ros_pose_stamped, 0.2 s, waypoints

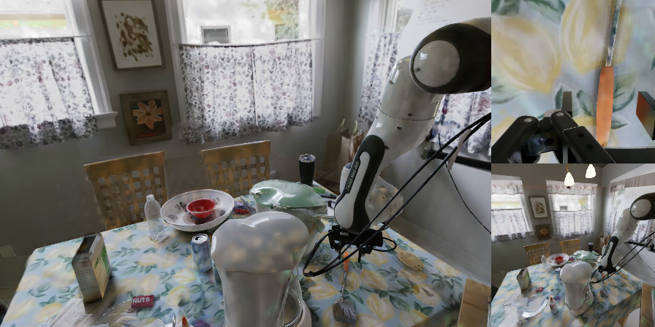R 431 -202 52, 2 -8 -100, 92 39 -1, 56. Camera 171 558 701, 63 -68 -37, -75 -66 -6
pose: {position: {x: 0.4306, y: -0.2015, z: 0.0518}, orientation: {x: 0.551, y: 0.834, z: -0.027, w: 0.032}}
gripper: {position: 0.0565}

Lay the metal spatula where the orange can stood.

pose: {position: {x: 0.4389, y: -0.2040, z: 0.0151}, orientation: {x: 0.549, y: 0.835, z: -0.020, w: 0.029}}
gripper: {position: 0.0556}
